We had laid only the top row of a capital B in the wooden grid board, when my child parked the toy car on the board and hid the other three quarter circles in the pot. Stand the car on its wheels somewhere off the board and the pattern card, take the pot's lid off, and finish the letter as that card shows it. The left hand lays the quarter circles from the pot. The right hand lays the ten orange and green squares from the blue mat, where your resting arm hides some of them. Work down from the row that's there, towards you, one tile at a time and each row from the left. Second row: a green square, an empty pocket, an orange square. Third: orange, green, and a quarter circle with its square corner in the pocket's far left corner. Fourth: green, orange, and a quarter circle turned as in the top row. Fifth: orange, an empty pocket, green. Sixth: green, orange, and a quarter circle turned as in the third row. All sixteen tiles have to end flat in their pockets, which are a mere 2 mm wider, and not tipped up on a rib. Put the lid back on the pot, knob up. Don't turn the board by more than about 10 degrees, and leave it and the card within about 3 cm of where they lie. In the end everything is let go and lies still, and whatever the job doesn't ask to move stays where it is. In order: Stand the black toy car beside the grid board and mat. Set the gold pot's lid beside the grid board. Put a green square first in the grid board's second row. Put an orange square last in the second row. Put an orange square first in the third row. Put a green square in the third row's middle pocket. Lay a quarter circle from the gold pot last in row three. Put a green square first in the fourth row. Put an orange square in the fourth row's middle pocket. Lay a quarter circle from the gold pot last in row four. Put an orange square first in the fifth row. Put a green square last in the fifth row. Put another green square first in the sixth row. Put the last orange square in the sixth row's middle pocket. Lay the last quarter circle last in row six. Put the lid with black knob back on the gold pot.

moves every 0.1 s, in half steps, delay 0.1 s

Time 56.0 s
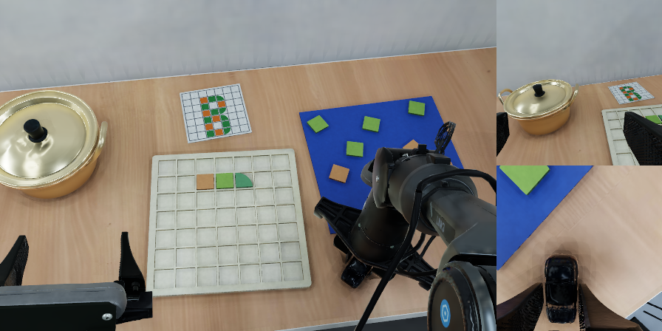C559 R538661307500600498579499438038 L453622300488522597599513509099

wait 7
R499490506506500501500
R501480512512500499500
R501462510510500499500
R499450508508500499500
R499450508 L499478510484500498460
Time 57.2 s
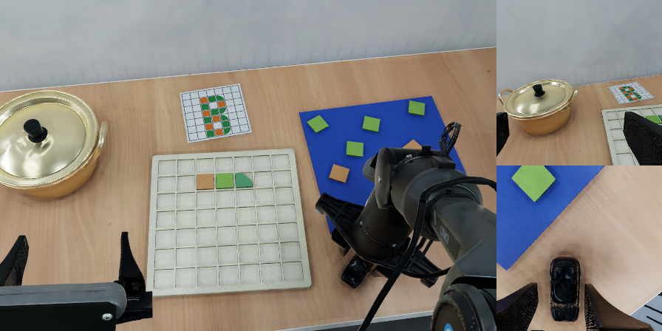C559 R538659308500600503579502438043 L453622300488522597599513509099

R499452512 L498456518466498494460
R497464522500484500500 L494440534457496493466
R494472532500470500500 L491438545453496492485
R493480537498458498500 L485452559451492490495
R491488539498454498500 L478464568451488488500
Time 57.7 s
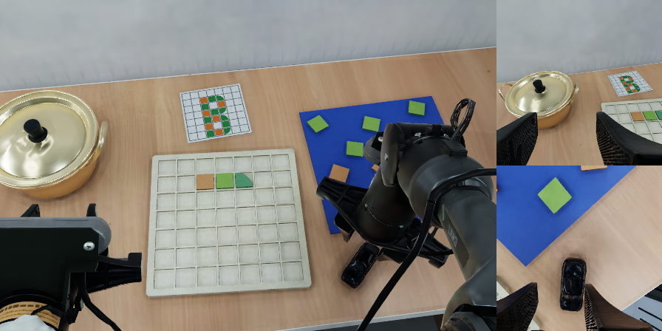C559 R538652311500600503584502445043 L452613305488546588599511507051

R493492537496454500500 L469478573453484488500
R493494537496454500500 L467488577455484487500
R495494528498468500500 L473496555469488490500
R497496526500470500500 L473506553471488488500
R501500526498468500500 L469514559467488488500
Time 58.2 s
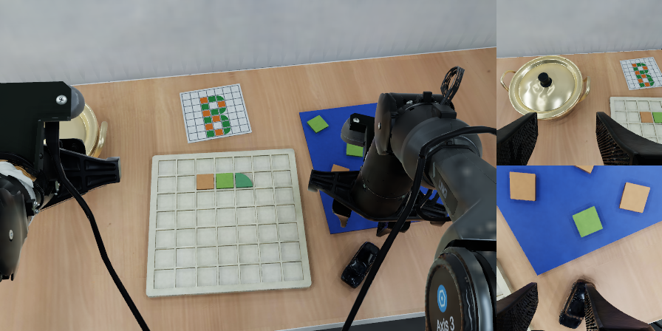C559 R538652318500600501596500472043 L446608320485572568599507513051

R501500524498470500500 L469510557471488490500
R505502523500468500500 L467522556471488488500
R512504520500468500500 L463530558469488488500
R514504520500470500500 L461530558471488488500
R521510523500470500500 L461538556471488488500
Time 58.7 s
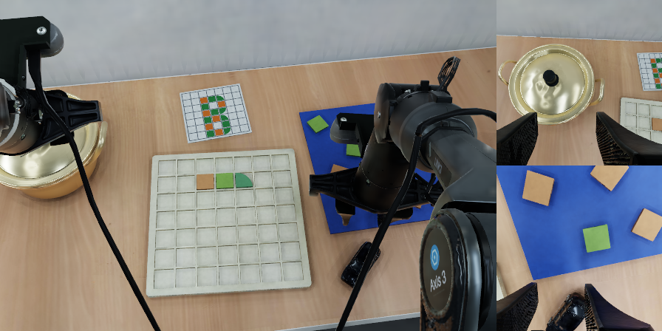C559 R539654320500600498600500492043 L439613332486585551598504520051

R529514528502470500500 L457544553471486488500
R533518530502470500500 L458548549471486486500
R525512529504480500500 L461550542473486487500
R517506524504488498500 L466546532477488489500
R512502520504496498500 L473540525483490490500
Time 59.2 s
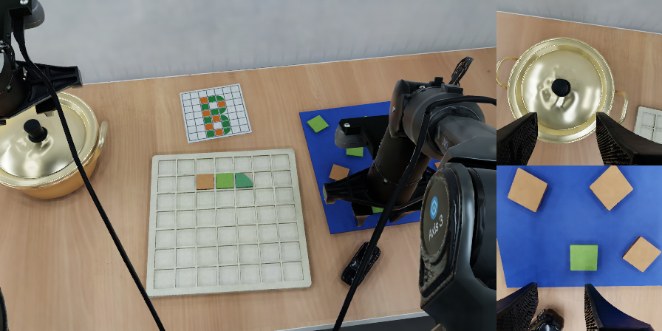C559 R544658323499600496599501510043 L430622342489594532596502527051

R510500517 L478532519485490492500
R508498517 L482526518489492493500
R506496517 L486522514491492493500
R504496517 L489518511493494495500
R504496515 L493514507495494495500
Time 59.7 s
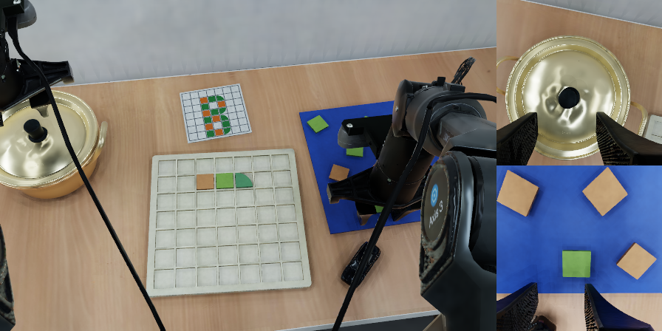C559 R546660324499600496599501511043 L426628346491597523595501531051

R504496515 L493512507495494495500
R506496517 L491514507495494495500
R506498517 L491514507493494495500
R506498517 L491514505495494495500
R504496515 L496510503497496496500
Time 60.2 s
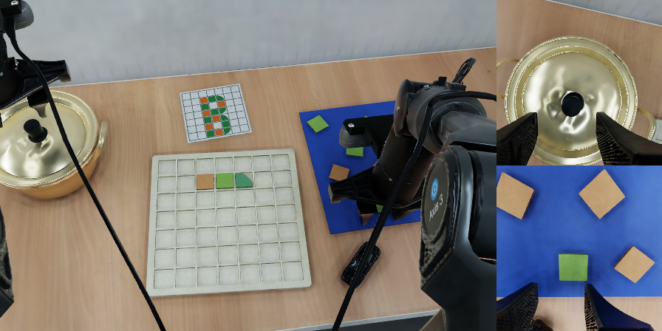C559 R546660325499600496599501511043 L424630347492598520594501533051

R504494515 L498506502
R503494512
R503494512
R503492512
R503492512
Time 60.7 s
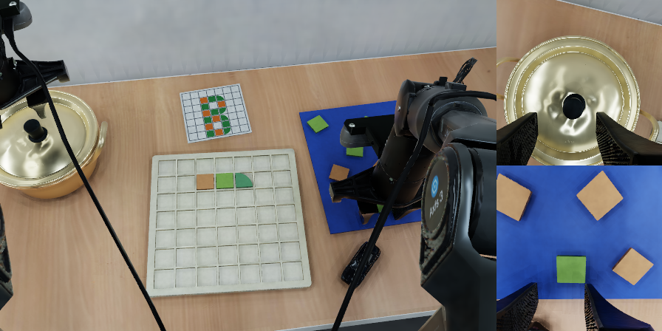C559 R547661325499600496599501511043 L423631348493598519594500534051

R503492512
R501492512
R501494512
R501494512
R501492512
R501492512
R501494510
R501494510 L499514506
R501492512 L499526510
R501492512 L499526510
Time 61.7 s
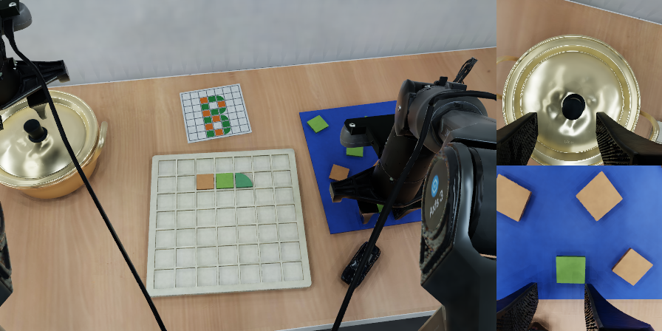C559 R547661325499600496599501511043 L423632348494598518594500535051

R501494510 L499526508
R501494510 L502528504
R501492510 L502528504
R501492512 L502526504
R501494510 L502520502
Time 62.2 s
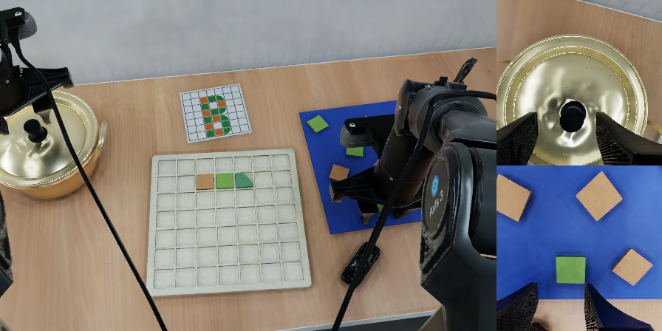C559 R547661325499600496599501511043 L423637349494598518594499535051

R501492510 L502520500
R501492510 L500522500
R501492510 L500518500
R501494510 L500516500
R501492512 L502514500
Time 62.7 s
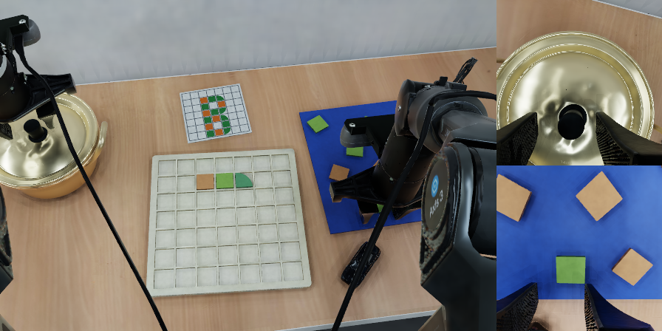C559 R547661325499600496599501511043 L423640349494598518594499535051

R501494510 L502510500
R501494510 L502508500
R501494508 L502508500
R501494508 L500508500
R501494508 L500508500
R501494508 L502506500
R501496508 L502506500
R500496504 L502506500
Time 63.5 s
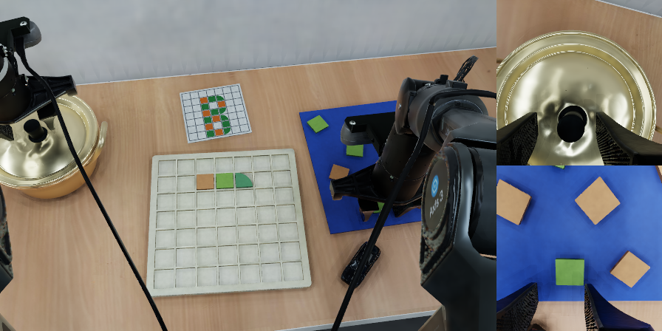C559 R547660326499600497599501511043 L423640349494598518594499535051

L500506500
L500506500
L500506500
L500506498
L502506498
L500504500
hold
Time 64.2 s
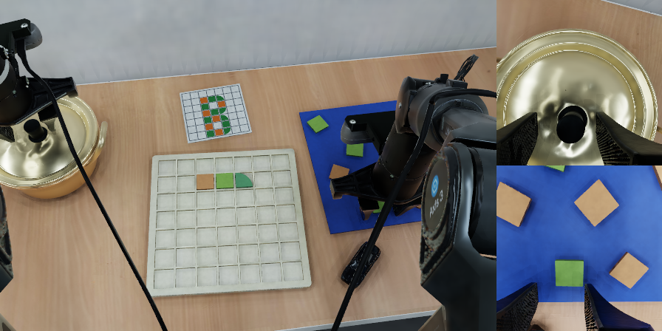C559 R547660326500600498599501511043 L423641349494598518594499535051

hold
L500500500500502502460
L500500500500502502460
L500500500500500502475
L498500500500500502490
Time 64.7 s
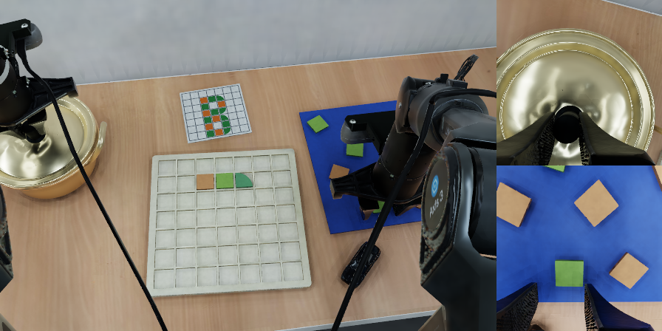C559 R547660326500600498599501511043 L423641349494598518594499535022

L498500500500500500490
L500500500500500500490
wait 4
L498492500502502502490
L498484502504502502490
L498468500502502502490
L500450500500502502490
L505438474500500502490
L510432449
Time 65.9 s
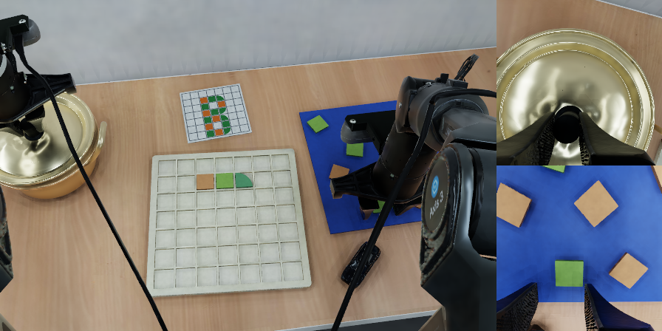C559 R547660326500600498599501511043 L423639349494598518594499535022

L517450426502498500490
L518472414
L518488422498498500490
L515490425500498502490
L515488425504496502490
